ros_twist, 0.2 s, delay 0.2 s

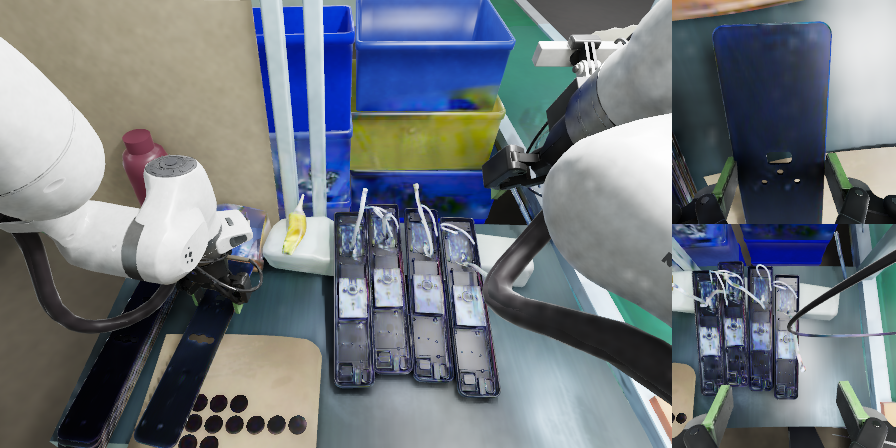R 351 -239 413, 50 -1 -86, 0 -100 1, 86. L 427 234 59, 1 1 -100, -21 -98 -1, 72. Camera -51 4 757, 71 0 -71, 0 -100 0

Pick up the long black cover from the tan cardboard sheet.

right_twist: {linear: {x: 0.000, y: 0.000, z: 0.000}, angular: {x: 0.00, y: 0.00, z: 0.00}}
right_gripper: {position: 0.086}
left_twist: {linear: {x: 0.000, y: 0.000, z: 0.000}, angular: {x: 0.00, y: 0.00, z: 0.00}}
left_gripper: {position: 0.056}
